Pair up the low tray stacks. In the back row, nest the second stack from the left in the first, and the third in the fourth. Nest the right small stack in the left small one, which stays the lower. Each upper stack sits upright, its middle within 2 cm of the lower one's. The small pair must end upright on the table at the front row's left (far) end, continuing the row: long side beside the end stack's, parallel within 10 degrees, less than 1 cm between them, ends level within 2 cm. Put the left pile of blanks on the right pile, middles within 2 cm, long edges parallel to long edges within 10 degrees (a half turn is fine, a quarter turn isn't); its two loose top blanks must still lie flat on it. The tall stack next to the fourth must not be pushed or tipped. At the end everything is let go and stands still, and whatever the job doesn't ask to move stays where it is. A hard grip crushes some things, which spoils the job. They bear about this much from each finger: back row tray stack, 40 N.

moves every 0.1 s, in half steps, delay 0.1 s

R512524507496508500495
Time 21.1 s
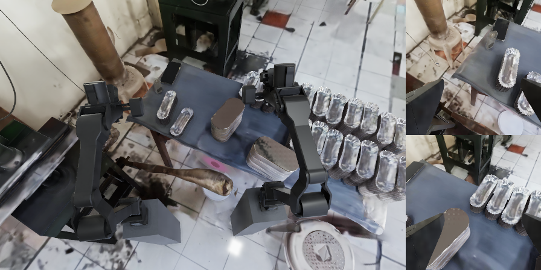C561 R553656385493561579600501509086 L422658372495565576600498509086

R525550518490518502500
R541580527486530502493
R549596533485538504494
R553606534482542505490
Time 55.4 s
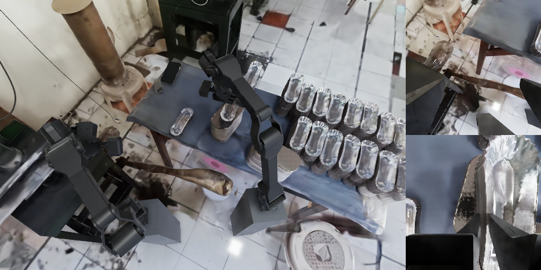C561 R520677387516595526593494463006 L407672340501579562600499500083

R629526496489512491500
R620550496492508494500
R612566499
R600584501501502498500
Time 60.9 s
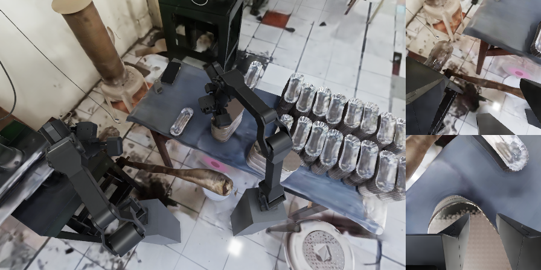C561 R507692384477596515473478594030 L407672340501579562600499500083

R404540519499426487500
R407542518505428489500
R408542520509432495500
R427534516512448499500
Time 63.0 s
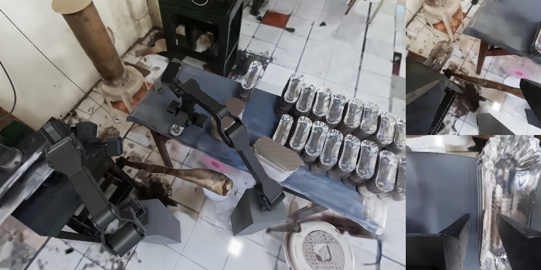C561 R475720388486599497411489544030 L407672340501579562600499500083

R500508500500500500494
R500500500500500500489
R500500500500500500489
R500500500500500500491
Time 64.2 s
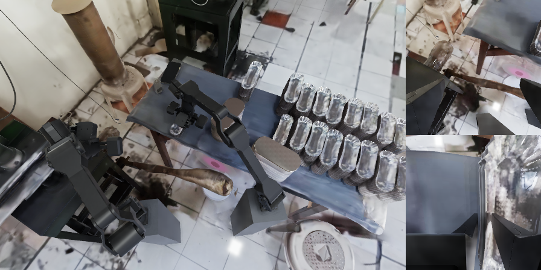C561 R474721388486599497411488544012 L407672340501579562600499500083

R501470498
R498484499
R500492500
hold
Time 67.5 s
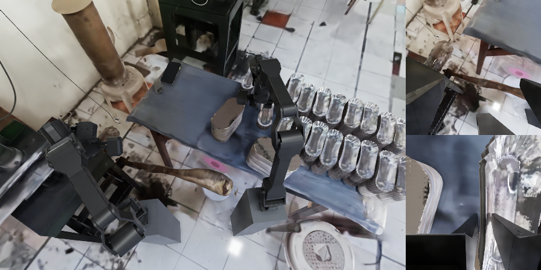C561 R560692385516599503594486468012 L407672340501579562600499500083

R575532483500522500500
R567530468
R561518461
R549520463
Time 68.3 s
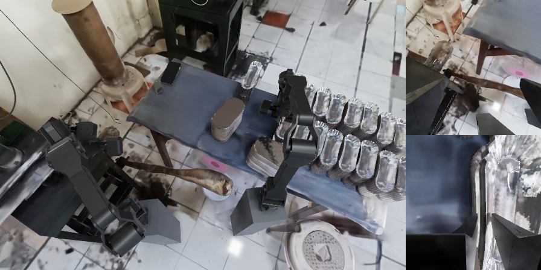C561 R581702375516599501588486454012 L407672340501579562600499500083

R500524500
R500512500500500500518
R500506500500500500518
R498502499498500499510
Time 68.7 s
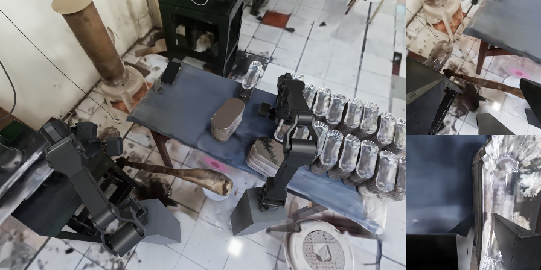C561 R581706375516599501588486454026 L407672340501579562600499500083

hold
hold
hold
hold
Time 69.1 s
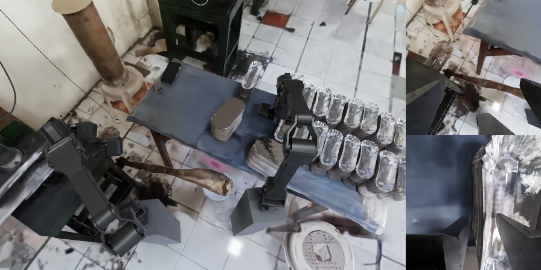C561 R581706375517599501588486454030 L407672340501579562600499500083

hold
R494470499 L528506510502508505494
R487440499 L555512518502516510494
R461436520507488510512 L590520529504526515489
R435450543512476518512 L608524532505532518491
R408466569516464529522 L620526536506536520489
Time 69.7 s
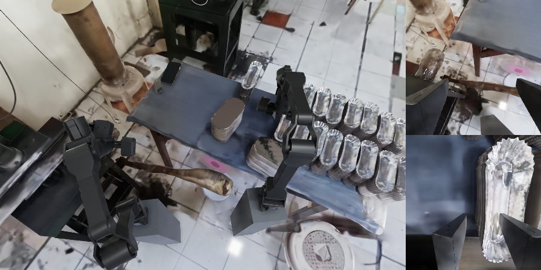C561 R576697378513599504590490458040 L420674344503578563599507486068

R397474579517456531516 L619526537506536520489
R391478583520452535525 L622528536507538523489
R388478584521452536516 L619526537507538523489
R392478581518456534514 L619528537507538525489
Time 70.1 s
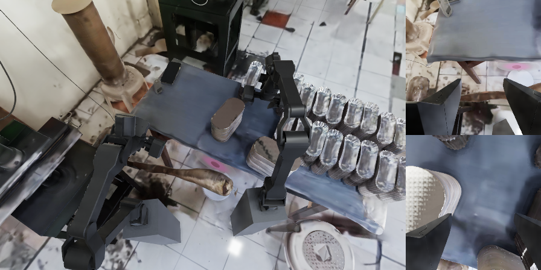C561 R556692394487598516598515486074 L444680351509575565589523461047

R395478580518460530505 L617528537507538525489
R415482563514468524506 L619526537509540524489
R437488549510478517500 L619524537509540524489
R469494526505490509500 L621524538507536523489
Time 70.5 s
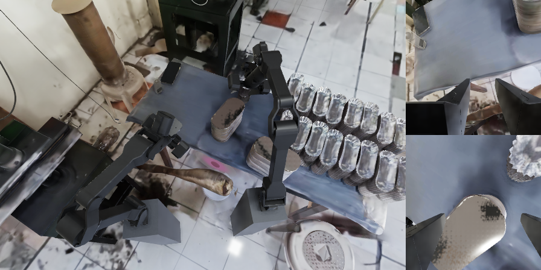C561 R538689407465592520594533511085 L466685357514574565573537442027

R490498509 L622526536506534520491
L617524537505530518489
L615524536505530518500
L592518530504524515495
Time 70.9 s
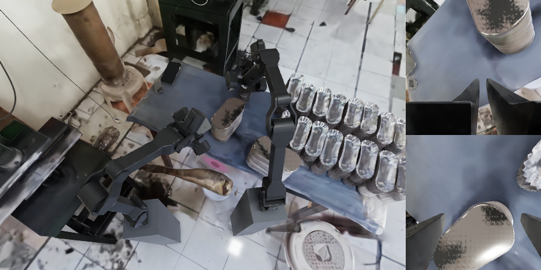C561 R534688411461590520592536516085 L490690365520574565550549429008

L570514520503518512494
L532508512501508507500
L509502504
hold
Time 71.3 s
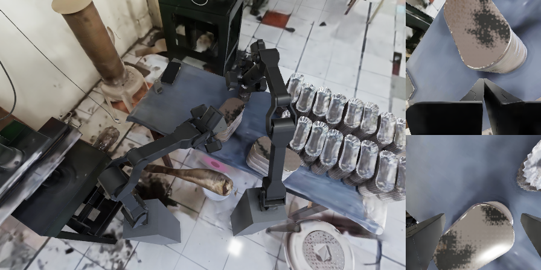C561 R534688411461590520592536516085 L504693369522574564536554424000

hold
hold
R499524497500498500500 L502526501
R499548497500496500500 L504554500500498500500
R499560497 L506572501500496500500
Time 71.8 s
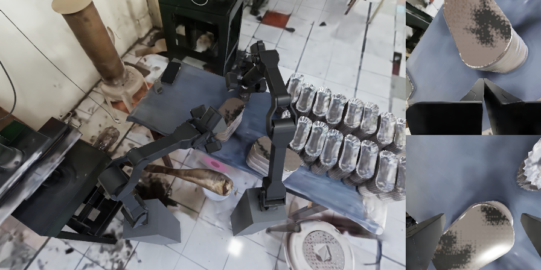C561 R534689410461590520592536516085 L504694369522574564537554424000

R497556497500496500500 L508568501
R491542491 L509550509
R489532486 L511536514
R485516485497500501500 L513514515
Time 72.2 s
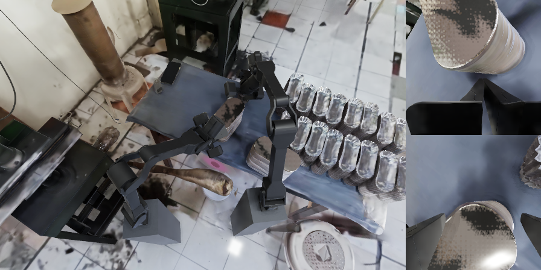C561 R533702409461590519591536519085 L506708370521574564537555425000

R485506485 L512496512503498497500
R484504482495498502500 L513486510504500495500
R485506480495498502500 L512486507504500495500
R483508479492498503500 L513480510505500493500
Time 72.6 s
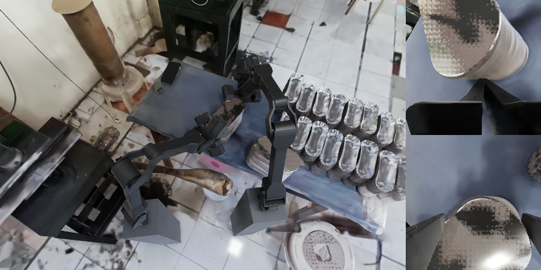C561 R531703407460590518591536518086 L508709372520573565538555426000

R477510477491496505500 L519476513506500492500
R480496480494496504500 L516468514507500490500
R484486486497496503500 L515458515509500491500
R483476488496496505500 L515452511509500491500
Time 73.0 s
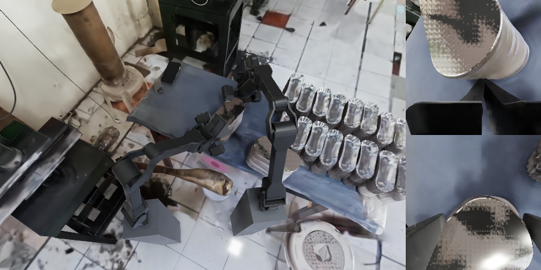C561 R532703407462591519592535518087 L508709372520574565538555426000

R481468487498496505500 L514446508506500492500
R478480486498496505500 L512458507505502493500
R478492486496496505500 L510472507505502493500
R480498487496496505500 L512478507506502492500
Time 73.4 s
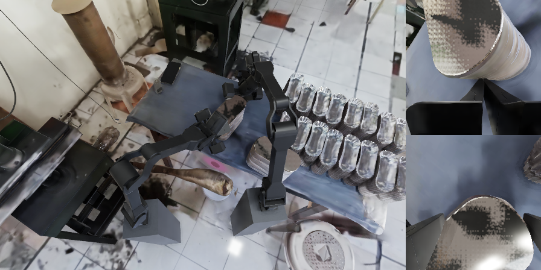C561 R532699407463591519592534519087 L508704373520573565539555426000

R481498487496496505500 L513480506505500493500
R480498487495498507500 L512480507505500493500
R480498487495498507500 L512480507505500493500
R480498487496496505500 L512480507505502493500
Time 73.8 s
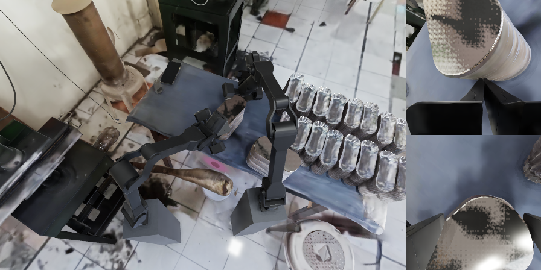C561 R532699407463591519592534518087 L508704373520573566539556426000

R480496487498496505500 L512480507505502493500
R479498488498496505500 L513480506505500493500
R480498487495496507500 L512480507505500493500
R478496486495496507500 L512478507505502493500
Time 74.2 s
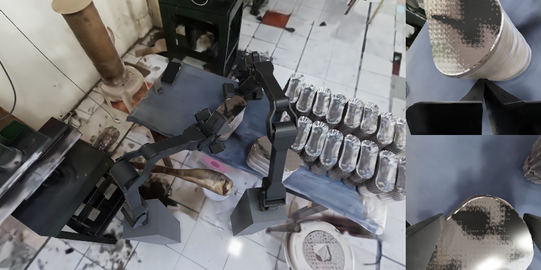C561 R532699407463591520592534518087 L508704373520573566539556427000

R477496488498496505500 L512480507505502493500
R480498487498496505500 L513478506505500493500
R480498487496496505500 L513478506505500493500
R480496487495496507500 L512480507505502493500
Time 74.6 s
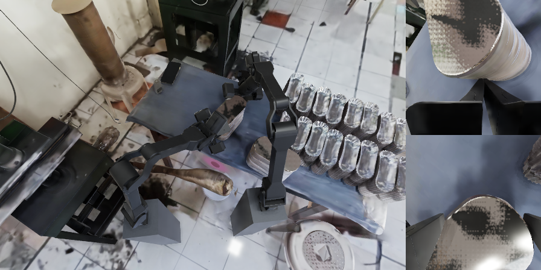C561 R532699407463591520592534518087 L508704373520573566539556427000

R479496488496496505500 L513480506505502493500
R480496487496496505500 L510480507505500493500
R480496487498496505500 L513480506505500493500
R478496486497496507500 L512480507505502493500
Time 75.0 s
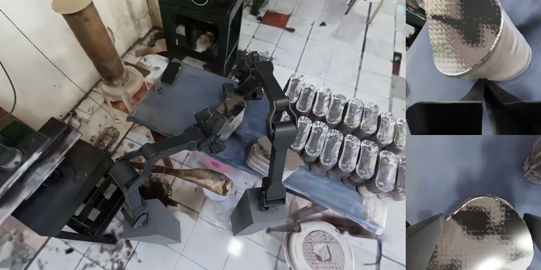C561 R532699407463591519592534518087 L508704373520572566539556427000

R478498486495496507500 L512480507505502493500
R490480483496502505500 L510466502504506495500
R500462476498510505500 L510450498504510495500
R507444468499518506500 L512430497504516495500
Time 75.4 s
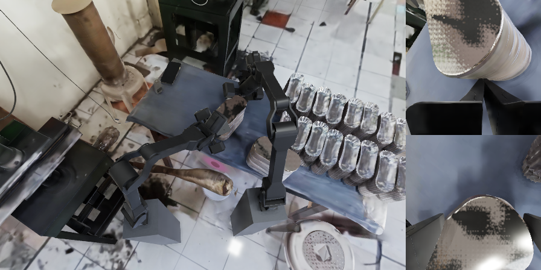C561 R533697406463591520593534516087 L508702372522573565538556426000

R514438464498522505500 L512424497504520495500
R516432459498522505500 L515420496504522495500
R518430460498524505500 L516420494505522498500
R519432456499524506500 L517422492505524498500
